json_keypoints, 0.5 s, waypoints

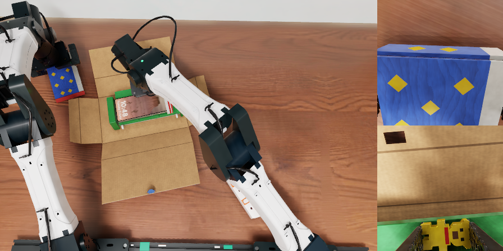R 467 131 56, 41 9 -91, 24 -97 1, 39. L 547 431 36, 29 10 -95, 36 -93 1, 102. Camera 43 1 750, 39 1 -92, 2 -100 -1
{"right": {"points": [418.1, 120.1, 165.5, 459.8, 160.0, 56.2, 474.1, 102.4, 56.7]}, "left": {"points": [512.2, 418.8, 150.1, 568.5, 373.4, 36.5, 524.9, 487.6, 35.1]}}

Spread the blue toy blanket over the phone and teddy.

{"right": {"points": [418.7, 120.1, 168.9, 457.2, 167.6, 59.1, 475.8, 95.6, 59.7]}, "left": {"points": [511.6, 418.0, 150.2, 564.2, 386.0, 36.4, 528.9, 475.9, 35.8]}}
